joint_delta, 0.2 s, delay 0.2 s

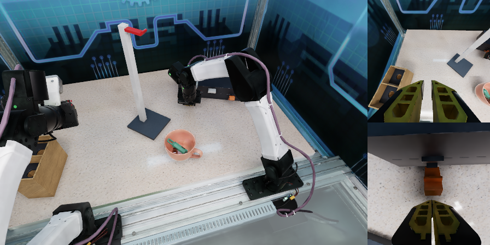R joints 26 127 94 -41 17 47, 451 -140 23, 34 -14 -93, -39 -92 0, 0. L joints -8 46 59 -52 -6 -6, 248 285 277, 77 1 -64, 0 -100 0, 14. Camera -225 73 694, 64 -17 -75, -26 -96 0

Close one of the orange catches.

R483513550473497485500
